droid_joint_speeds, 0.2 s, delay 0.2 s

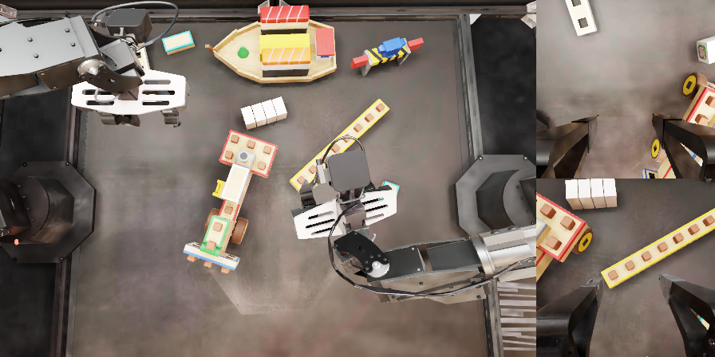R joints 16 8 18 -44 72 108, 40 -81 140, 63 16 -76, 25 -97 1, 53. L joints 26 -8 21 4 78 -63, 139 200 168, 1 0 -100, -1 -100 0, 52. Camera -29 15 697, 13 0 -99, -1 -100 0

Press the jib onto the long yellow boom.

[-0.23, -0.03, -0.03, 0.28, 0.05, 0.02, 0.08, 0.52, -0.12, 0.14, -0.01, -0.04, 0.26, 0.10]
